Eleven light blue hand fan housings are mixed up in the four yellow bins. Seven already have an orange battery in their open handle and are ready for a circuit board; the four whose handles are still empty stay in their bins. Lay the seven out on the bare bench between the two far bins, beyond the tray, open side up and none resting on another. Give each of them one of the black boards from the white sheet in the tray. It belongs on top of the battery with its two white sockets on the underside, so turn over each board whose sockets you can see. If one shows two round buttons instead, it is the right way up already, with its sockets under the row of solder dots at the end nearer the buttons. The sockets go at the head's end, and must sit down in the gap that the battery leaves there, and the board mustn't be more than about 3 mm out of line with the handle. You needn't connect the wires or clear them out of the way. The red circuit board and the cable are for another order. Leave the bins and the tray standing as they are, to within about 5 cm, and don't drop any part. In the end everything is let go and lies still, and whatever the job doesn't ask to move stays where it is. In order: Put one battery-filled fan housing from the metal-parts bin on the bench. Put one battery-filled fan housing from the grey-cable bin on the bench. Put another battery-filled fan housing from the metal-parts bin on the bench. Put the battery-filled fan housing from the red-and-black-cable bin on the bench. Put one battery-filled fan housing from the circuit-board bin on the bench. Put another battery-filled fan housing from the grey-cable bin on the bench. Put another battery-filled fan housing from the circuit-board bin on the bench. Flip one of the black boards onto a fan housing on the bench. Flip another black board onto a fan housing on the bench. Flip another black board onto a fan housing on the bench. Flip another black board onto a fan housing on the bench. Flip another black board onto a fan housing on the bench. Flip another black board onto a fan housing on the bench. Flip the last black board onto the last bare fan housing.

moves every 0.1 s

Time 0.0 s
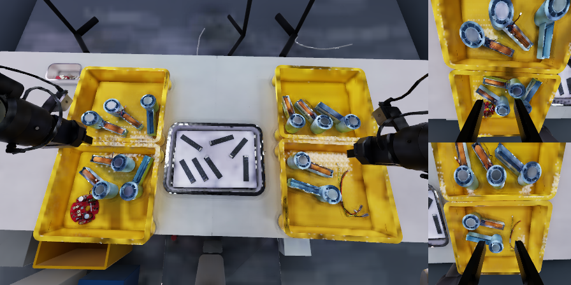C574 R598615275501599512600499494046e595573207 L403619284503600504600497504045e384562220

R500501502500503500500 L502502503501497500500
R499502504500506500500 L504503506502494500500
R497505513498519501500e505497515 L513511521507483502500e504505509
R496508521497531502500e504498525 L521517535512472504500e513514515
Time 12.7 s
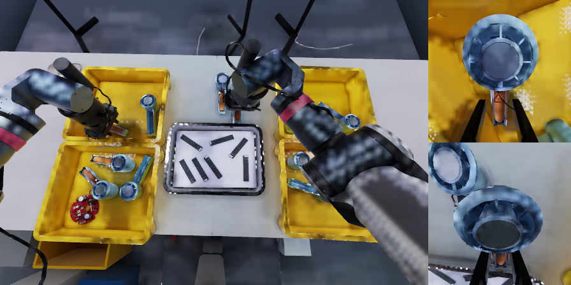C574 R520648328491598518600509500026e555571261 L403651308492600502533500594038e395564247

R499508504500502500490 L500505501
R499508504500503500490
R499507503500503500490 L501500500500501500462
R499506502499503501490 L500500500500501500462
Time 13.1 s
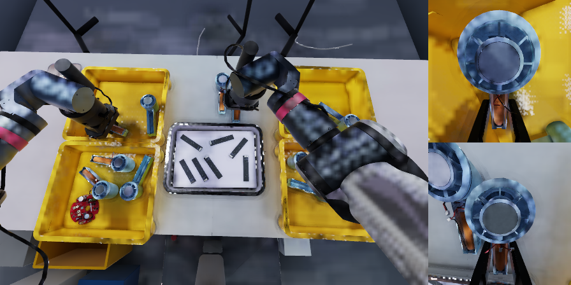C574 R520651330492598518600508497026e552570263 L403652308492600503534500594026e395565247

R499504500e501495505 L500500500500500500476
Re504496504 L500500500500500501476
R502500500500501499514 L500500500500500501476
R503500500500501499509
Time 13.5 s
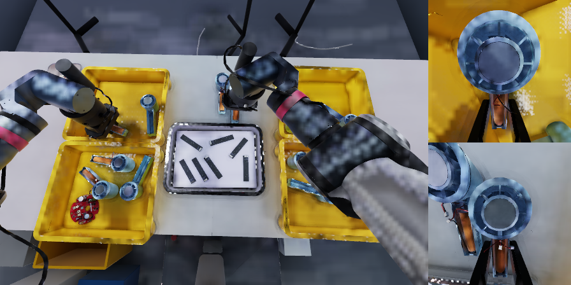C574 R520652330492598518600509496031e552569264 L403652308492600503534500594026e395564247

R502500500500501500506 L501492500
L501484500
R503496500 L510467503501505500490
R503491500 L521454505501509501490
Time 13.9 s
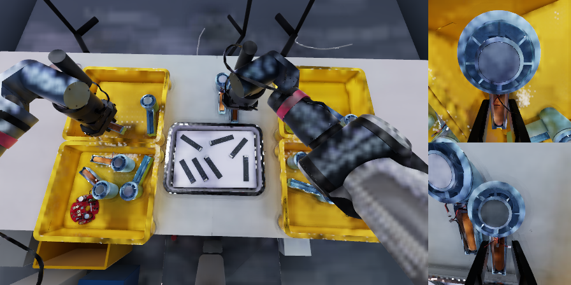C574 R520650330492598518600509497034e554569264 L406642308491600503538501593026e393562247

R504478499 L540457512502516502490
R505466498500500500500 L553464515502522502490
R515470490500494500500 L562480515502525502490
R525479481500489499500 L562493517502525503490e531510525
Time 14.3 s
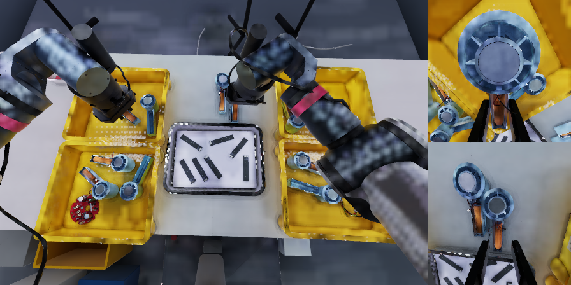C574 R523638327491598518600509503034e564569261 L428630314490599509565500576026e398560255

R541491467500482498500 L564499515502525503490
R548496459500477498500 L564499516503524502490
R556501454499476497500 L562499515503524502490
R555500454500474498500 L563499515503524502490
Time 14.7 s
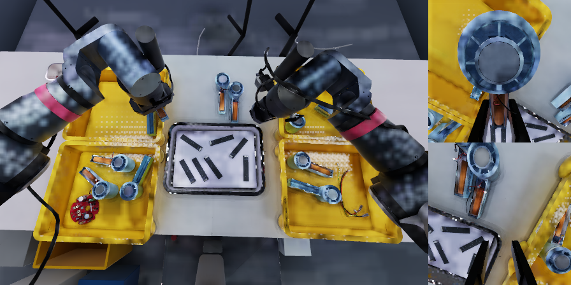C574 R542636311487598515592506538034e586568248 L454630320491598516588500548026e414563264

R555499454500474498505 L563499516503524502490
R555499453500475497505 L563499516504524501490
R555499454501475498500 L561499516504523501490
R555499453501475498500 L558500514503523501490
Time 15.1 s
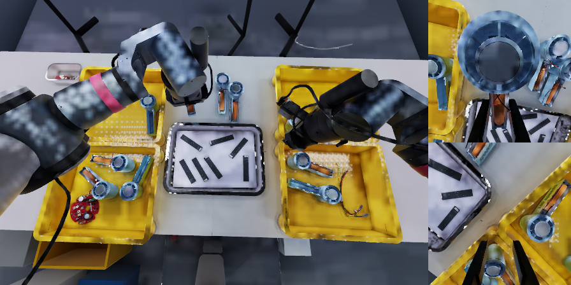C574 R564635292484598511569503572038e606557232 L480630326497597523599500514026e431562271

R555499453501475498500 L545502511503517500490
R554498453500475498500 L531505508502511500490
R548499459500479498500 L515509505501506501490
R540499465500482498500 L506509502
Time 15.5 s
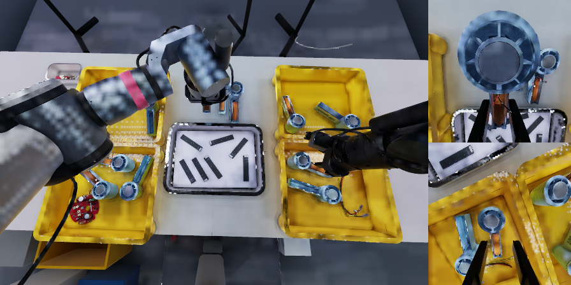C574 R584634275483598507539500592038e617540220 L492633328500597526600500500026e441561273

R525499477500490499500 L500506501
R514499488500496499500
R505499495
R502500498
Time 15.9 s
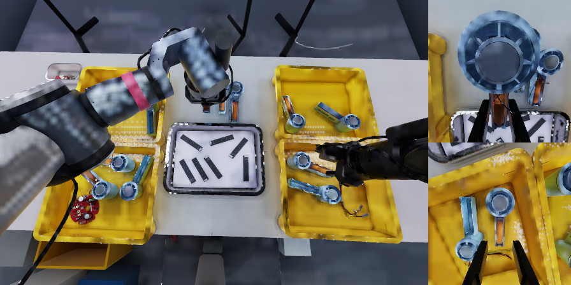C574 R589634270483598506533500594038e619534217 L492634329500597526600500500026e441562273

hold
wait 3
R500504499 L500503497
R501508499499501500500 L500507494
R500520499 L500519495
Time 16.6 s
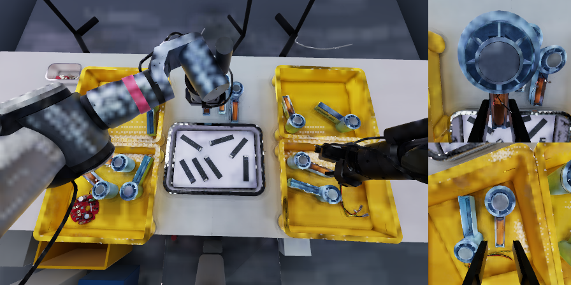C574 R590637270483598506534500594038e618536217 L492636328500597526600500499026e442563272

R500531500 L500528497
R498533498 L499530497
R498529499 L499528498
R499519500 L499519500
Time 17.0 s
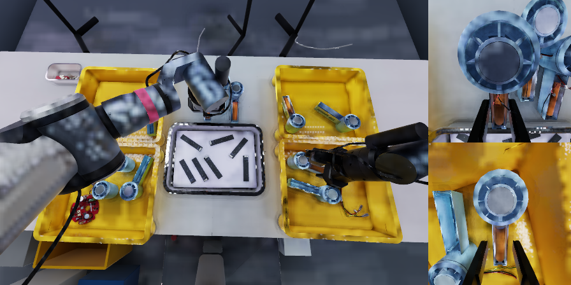C574 R589649269483598505534501594038e615546217 L492647327500597526600500499026e446565270

R499511500 L499512500
R499505501e501498506 L500508503
Re502494506 L500506504
R502500500500501500462 L500503503
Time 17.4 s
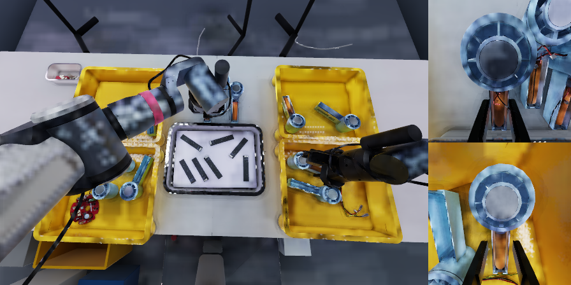C574 R589651270483598506533500594032e614547218 L492651328500597526600500499026e449565269

R501500500500501500462 L500503503
R501500499500501500476 L500502502
R501500499500501500476
R501500499500501500476 L500500500500499500514
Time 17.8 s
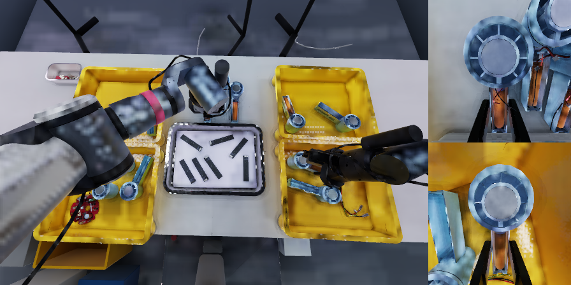C574 R589651270483598506534500594026e615546219 L492651328500597526600500499026e449565269

L500500500500499500508
R501491499e504487505 L500500500500500500505e498495504
R501483499e507480505 Le498495505
R500467502 L498494502
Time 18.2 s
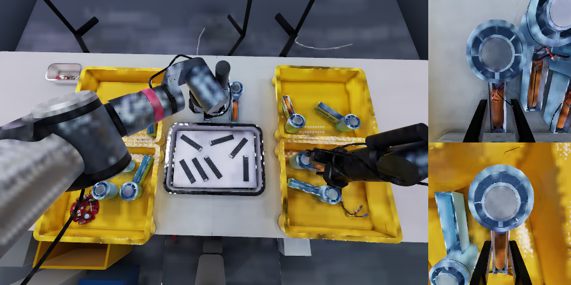C574 R589646270483598506534500594026e616541220 L492651328500597526600500500033e449564270

R498455503 L499490501
R489458514500507500490 L499476500500499500500
R480467523500513500490 L498465499500498500500
R468480538502518501490 L491470495501488499500
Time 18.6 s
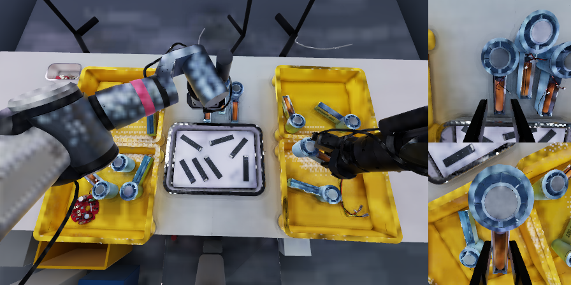C574 R583631277484598508548501588026e618534223 L491641328499597526600500505033e443562272

R462492548502523501490 L482480489501478499500
R456498550502524503490 L469491479501467501500
R456499550502524502490 L462497474501458501500
R456499550502525502490 L459500471501455501500
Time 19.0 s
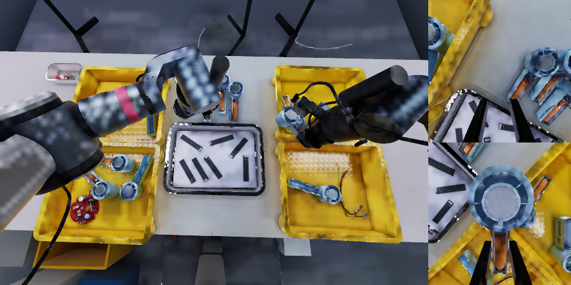C574 R567630297487598516577500564026e609551235 L478637319484596524583500556033e434566269

R455498551502525502490 L459499471501454501500
R456498550502524501490e455534537 L459499470501453501506
R455498550503524501490e450528537 L458499471501453502506
R455498549502525502490 L458499471500453502500
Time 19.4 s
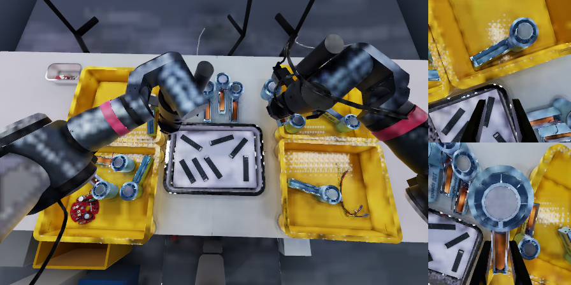C574 R550630318493597522595500531026e590563250 L460636307470595508525499597038e428570263

R456498549502524502490 L459499470499453502500
R462499543502521501490 L458499470499453502500
R468500536502518500490 L459499471499453502500
R480508522501512500490 L457498473499454503500
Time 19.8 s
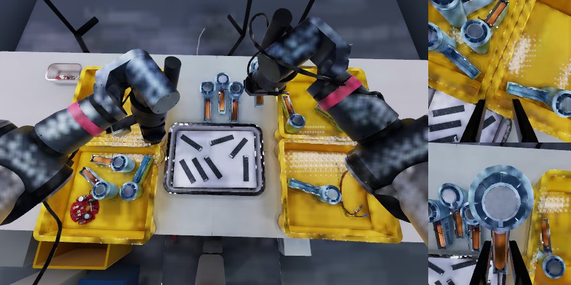C574 R536631335499597526600500502026e571565263 L443636295470594485454500589038e416570259

R487514511501505501490 L458499471498454502500
R497511503 L457498470498453501500
R498503501 L458498470498452501500
L459498470497453501500e461490470
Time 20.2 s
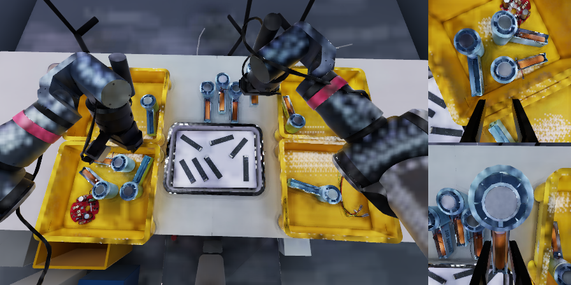C574 R534634336500597526600500500026e567565265 L426635283487593466407500537038e401567250

L459498471498453501500e461486467
L458498472498453501500
L459499471497452499500
L458499471498452499500
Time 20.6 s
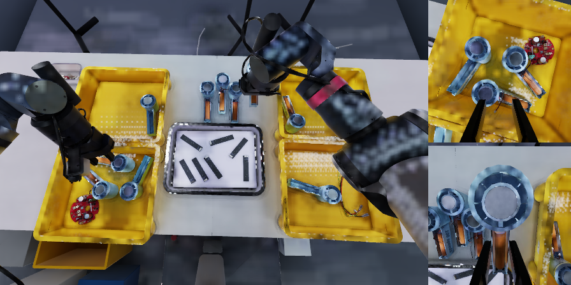C574 R534634336500596526600501499026e567565265 L409635271514592463406501466038e387562234

L457498471498452500500e471475453
L463498474498458499500e477475460
L466498477498465500500
L480499485499478500500
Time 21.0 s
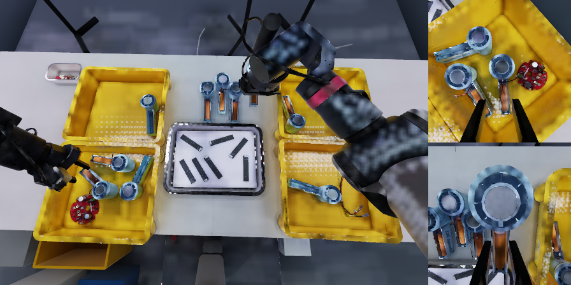C574 R534634336500596526600501499026e567565265 L396634261533591475439500421038e379555218

L488499492499489500500
L496499498500495499500
hold
hold
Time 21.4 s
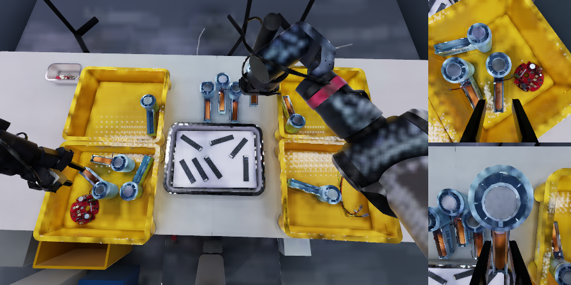C574 R534634336500596526600501499026e567565265 L394634260535591477444500417038e379555215

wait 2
R500504499 L500504500
R500508498 L500508500
R501520497 L500521501
R501531497 L500532501
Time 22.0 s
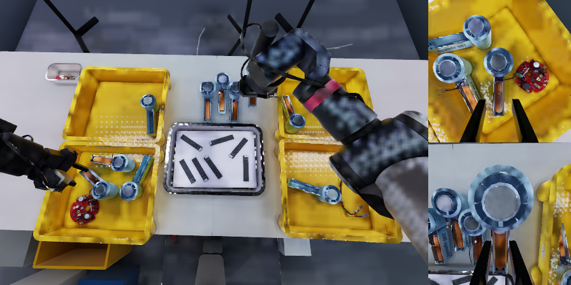C574 R534639337499596527600501498026e565566264 L393640260535591477445501417038e381557217

R501532497 L501533499
R501528498 L501529500
R501519499 L501519501
R500512500 L501511501
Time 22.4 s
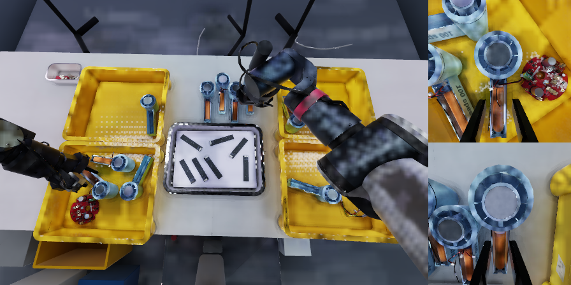C574 R534650336500596527600501498026e561568264 L394651260536591477445500417038e384563220

R500507502 L500505501
R500504501
R500502501 L500500500500501501462
L500500500500501501462
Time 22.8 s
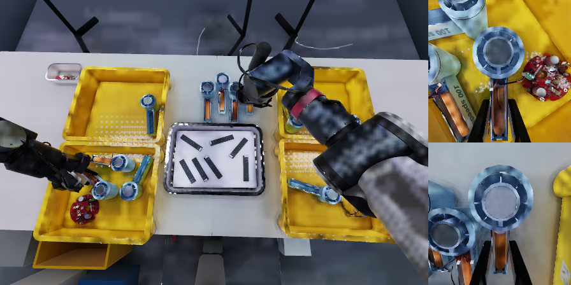C574 R534651337500596527600501498026e559568264 L394652260535591477444500417025e385563220

R500501500499499499514 L500500500500501500476
R500500499499499499508 L500500500500500500476
R500500499500499500505 L500500500500500500476
hold
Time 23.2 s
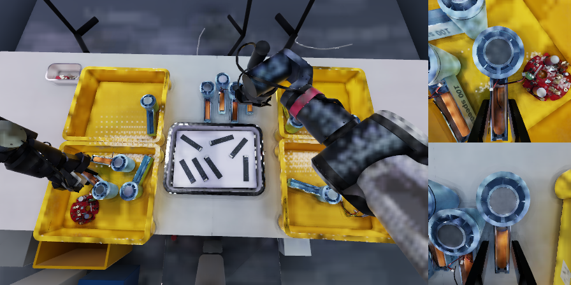C574 R533650337500596527600501499034e558567265 L394652260535591477444500417026e385563220

R503502498
R503501499
R503501499
R502501499
R502501499
R502497499 L500492500
R502492499 L501483500
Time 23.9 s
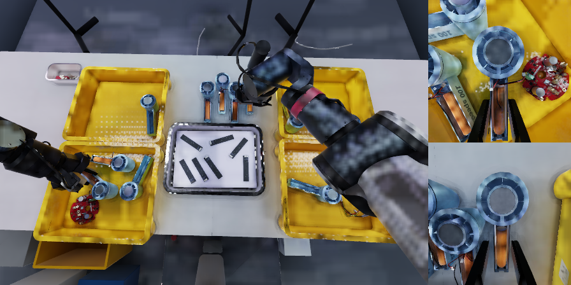C574 R533649337500596527600500500033e559567265 L394650260535591477444500417026e384562220

R503478499499501500500 L505466505500509500490
R503467498499502500500 L510453510500517500490
R507471499499512500500 L520456521500529500490e494487526
R512481497498522500500 L527465527500539500490
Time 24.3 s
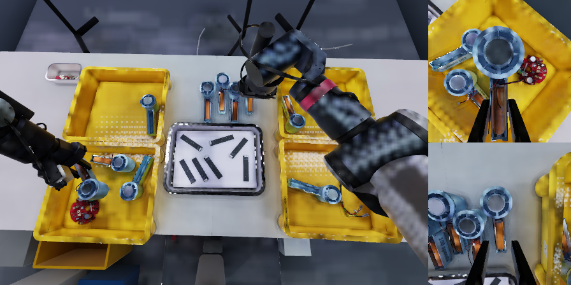C574 R535638336503597525599501486033e563566265 L400633266525590466420500440026e382557226

R518490496496533501500 L532480531501544500490
R521495495495542502500 L531492531501545500490
R521499493495545502500 L534498531500545500490e524500554
R520499494495546503500 L533499531500545500490e527497552
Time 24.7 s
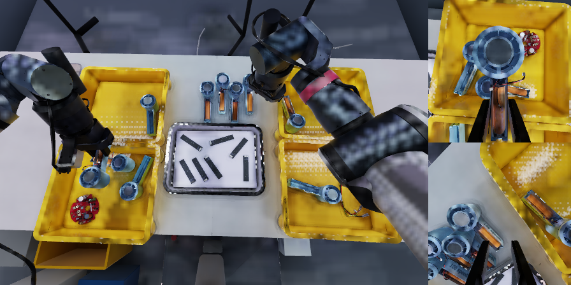C574 R543636334512598513571501430033e561565267 L413630278499591458400501503026e390558247

R521498494496546505500 L531499532500546501490
R521498494497546505500 L532499531500545501490
R521499493497547505500e498498502 L533498531500544500490
R520499493498547506500 L532498531500544501490e533491534
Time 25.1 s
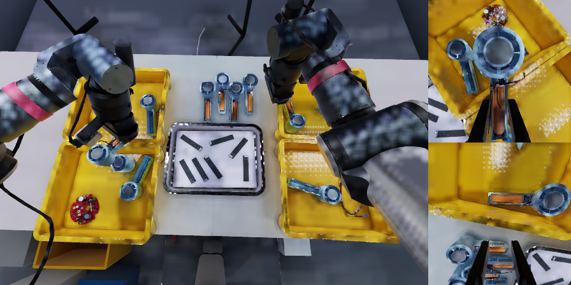C574 R552635332509600501507501400033e559563268 L427630291473591468425501566026e404558263

R520499493500547506500 L533499532500545501490e532488531
R523499493500546505500 L532498532501545501490
R524499493501546505500 L532499531501544500490
R523499494503547505500 L533499532500545500490
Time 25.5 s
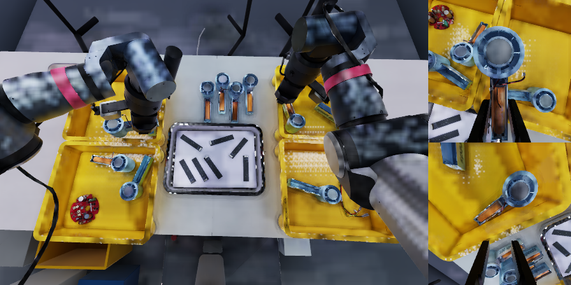C574 R560634330501600500440501420033e563565266 L440630305459591493484501599026e417554272

R523500493504547504500 L534499532501545501490e523487516
R523500493504546504500 L533499532501544501490e519486514
R520500494503540503500 L532498532501545501490
R517500494503535502500 L533498531501544500490
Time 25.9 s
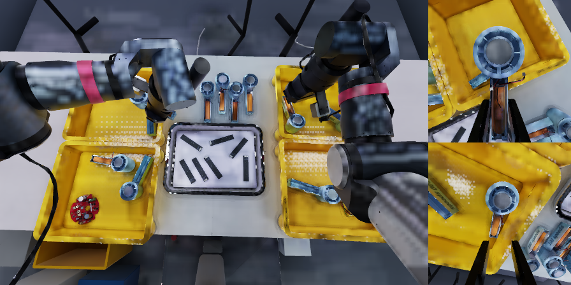C574 R569633328498600507403500474033e567570260 L455630318463591521550501587026e424550277

R510500495502522501500 L534498531500544500490
R506502496501511500500 L534498531501544500490
R502501498500504500500 L533498531501543500490
R501501498 L532499530501543500490
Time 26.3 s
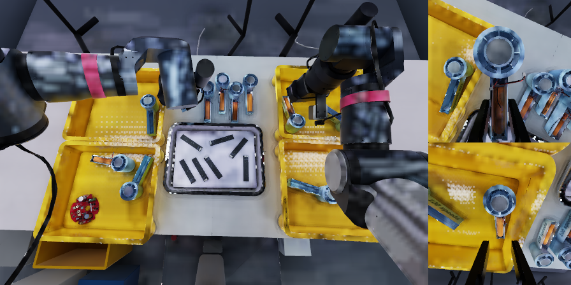C574 R571633327499600509401500490033e567572258 L470630331485591539594500535026e426547279

R501501498 L526501527501535500490e502502500
R501501498 L520504521500528500490e503505499
L513511512500516499490
L506515506500506499490
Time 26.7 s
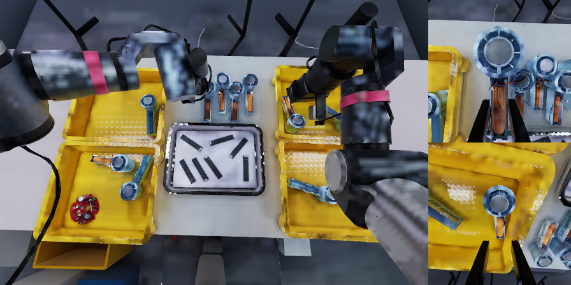C574 R571633327499600508401500490033e567572257 L478633338500591542600500500026e428548279

L501512501
Re506499499 L500504500
Re506499499
hold
